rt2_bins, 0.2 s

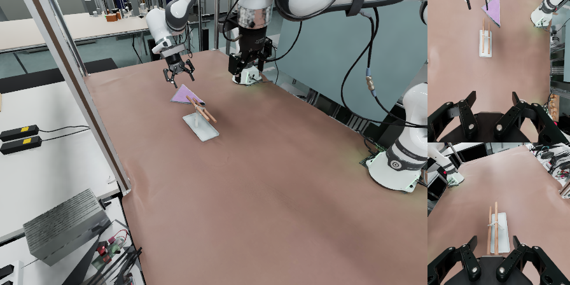R 557 -280 223, -13 58 -81, 99 -2 -17, 88. L 485 114 413, -20 -14 -97, -98 -2 20, 88. Camera 930 623 726, -38 -63 -68, -86 51 0

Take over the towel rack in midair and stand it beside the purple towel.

0 128 128 133 129 129 128 0 128 128 128 128 128 128 1
